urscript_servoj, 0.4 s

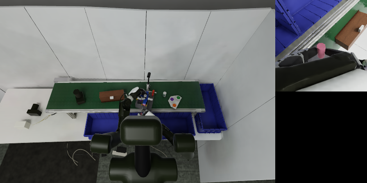R joints 2 -19 39 0 -103 0 -38, 306 5 89, 61 49 -62, 18 68 71, 15, tips -4 128 169, -7 163 174, -15 118 112, -34 121 109, -54 124 107. L joints -21 -10 1 6 52 10 -41, 459 -39 126, -15 -84 -53, 98 -19 1, 23, tips 5 132 166, 8 175 171, 20 125 109, 38 127 108, 58 129 106. Camera -161 9 1270, 51 2 -86, -1 -100 -2
servoj([0.0390, -0.3302, 0.6872, 0.0044, -1.7980, 0.0055, -0.6619]) # right
rq_move(217) # right
set_thumb([-0.004, 0.128, 0.169]) # right
set_index([-0.007, 0.163, 0.174]) # right
set_middle([-0.015, 0.118, 0.112]) # right
set_ring([-0.034, 0.121, 0.109]) # right
set_little([-0.054, 0.124, 0.107]) # right
servoj([-0.3640, -0.1704, 0.0162, 0.1021, 0.9087, 0.1678, -0.7124]) # left
rq_move(198) # left
set_thumb([0.005, 0.132, 0.166]) # left
set_index([0.008, 0.175, 0.171]) # left
set_middle([0.020, 0.125, 0.109]) # left
set_ring([0.038, 0.127, 0.108]) # left
set_little([0.058, 0.129, 0.106]) # left

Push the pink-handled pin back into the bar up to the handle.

servoj([0.0057, -0.3317, 0.6691, 0.0341, -1.7770, -0.0002, -0.6784]) # right
rq_move(255) # right
rq_move(255) # left
set_thumb([0.005, 0.131, 0.166]) # left
set_index([0.008, 0.174, 0.170]) # left
